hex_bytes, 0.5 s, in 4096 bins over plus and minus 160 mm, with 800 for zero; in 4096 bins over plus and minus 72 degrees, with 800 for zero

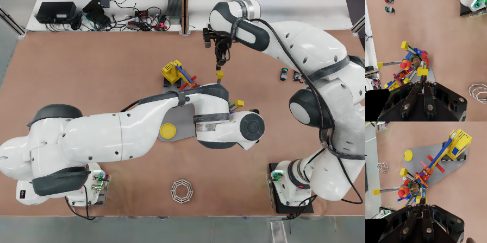R 175 792 576, -3 94 -33, -2 33 94, 0. L 169 779 265, 1 94 34, -1 34 -94, 0. Camera 1058, 0 94 34, 100 0 0

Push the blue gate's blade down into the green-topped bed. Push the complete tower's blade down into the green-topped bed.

7F97F884A806808801FFF7F57FE8497FA7FB802FFF
